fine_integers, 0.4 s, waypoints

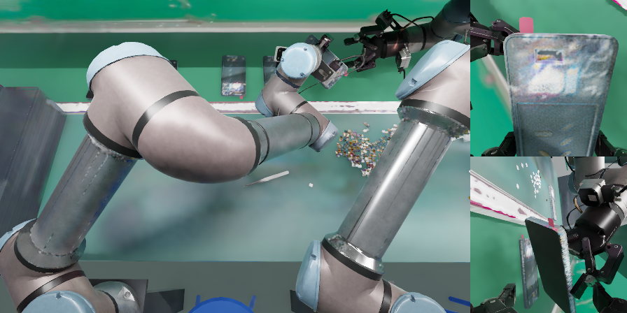R 729 -331 117, -6 97 -24, 10 24 96, 88. L 738 -247 98, 68 -36 -64, -39 56 -73, 87. Camera 73 0 780, 42 1 -91, 1 -100 -1
72864,-33052,11702,-669,-23845,-18656,8760,73764,-24729,9830,-9038,22653,-8712,8663

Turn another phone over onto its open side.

71795,-35580,11549,511,-26718,-17274,8760,75253,-25045,6533,-5188,25407,-4910,6960
